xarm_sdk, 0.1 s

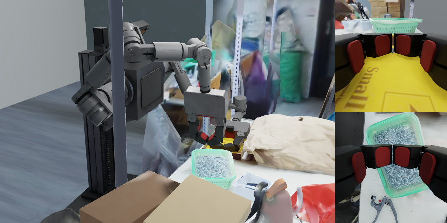R 496 -133 142, 0 29 -96, 100 -2 0, 1. L 520 66 26, 1 -99 -12, -100 0 -6, 2. Base. Head 0 30. Camera 915 -1692 884, -34 87 -34, 93 37 0
right.set_servo_cartesian([496.4, -132.8, 142.0, -179.7, -16.6, 88.9])
right.set_gripper_position(11)
left.set_servo_cartesian([519.8, 66.0, 25.6, -152.8, -82.4, -116.9])
left.set_gripper_position(12)
base.move(0.0, 0.0, 0.0)
head.move(0.0, 30.0)

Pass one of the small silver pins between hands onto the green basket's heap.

right.set_servo_cartesian([496.6, -132.9, 142.1, -179.7, -16.6, 88.9])
right.set_gripper_position(0)
left.set_servo_cartesian([519.8, 65.9, 25.8, -153.3, -82.4, -116.4])
left.set_gripper_position(0)
